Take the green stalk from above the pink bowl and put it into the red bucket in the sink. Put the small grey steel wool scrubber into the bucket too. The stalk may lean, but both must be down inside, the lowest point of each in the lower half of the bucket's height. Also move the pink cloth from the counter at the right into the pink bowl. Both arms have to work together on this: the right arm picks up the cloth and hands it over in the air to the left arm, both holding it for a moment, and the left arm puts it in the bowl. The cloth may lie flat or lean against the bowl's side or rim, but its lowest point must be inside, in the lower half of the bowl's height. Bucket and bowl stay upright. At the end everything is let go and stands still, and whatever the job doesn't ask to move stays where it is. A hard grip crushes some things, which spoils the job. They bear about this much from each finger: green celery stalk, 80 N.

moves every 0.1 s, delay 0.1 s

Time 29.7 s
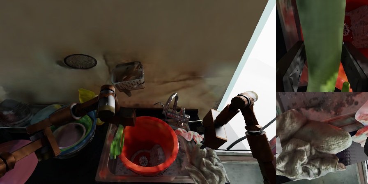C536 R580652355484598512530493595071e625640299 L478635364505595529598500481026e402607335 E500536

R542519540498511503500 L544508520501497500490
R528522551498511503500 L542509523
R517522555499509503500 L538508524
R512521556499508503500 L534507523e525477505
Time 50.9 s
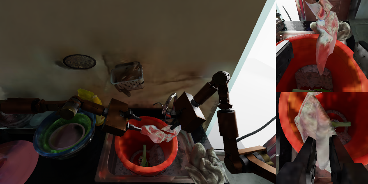C536 R534625354453588499501501600009e592631316 L499619354588547500499501400049e352582338 E500536

hold
hold
hold
hold
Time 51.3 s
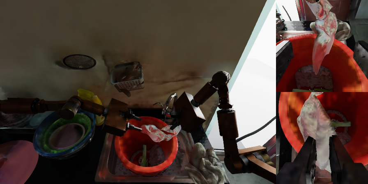C536 R534625354453588499501501600009e592631316 L499619354588547500499501400049e352583338 E500536

hold
hold
hold
hold
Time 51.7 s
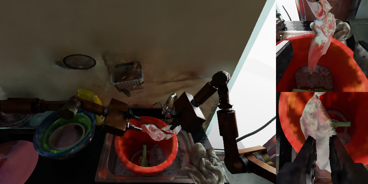C536 R534625354453588499501501600009e592631316 L499619354588547500499501400049e352583338 E500536

hold
hold
hold
hold
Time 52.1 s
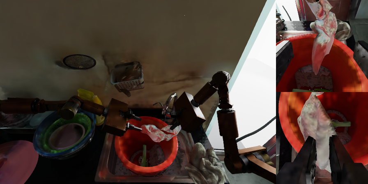C536 R534625354453588499501501600009e592631316 L499619354588547500499501400049e352583338 E500536

hold
hold
hold
hold
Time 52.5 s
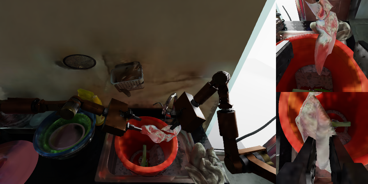C536 R534625354453588499501501600009e592631316 L499619354588547500499501400049e352583338 E500536

hold
hold
hold
hold
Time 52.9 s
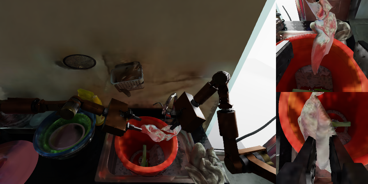C536 R534625354453588499501501600009e592631316 L499619354588547500499501400049e352583338 E500536

hold
hold
hold
hold
